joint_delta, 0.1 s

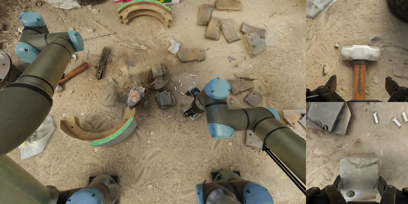R joints 92 -91 135 -133 -90 -207, 367 -158 67, 0 0 -100, 49 -87 0, 66. L joints 97 -56 83 -107 -76 56, 610 579 84, -19 22 -96, 76 65 0, 87. Camera 182 69 817, 31 -2 -95, -3 -100 1

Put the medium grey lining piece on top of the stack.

R591598375526501590460
